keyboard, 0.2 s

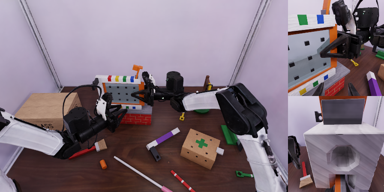R -50 463 577, -100 3 7, 7 -2 100, 12. L -98 470 483, 70 2 71, 71 0 -70, 34. Camera 663, -1 64 77, 100 1 0

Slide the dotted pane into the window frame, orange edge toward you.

R> a3 s3 q1 z31 L> x1
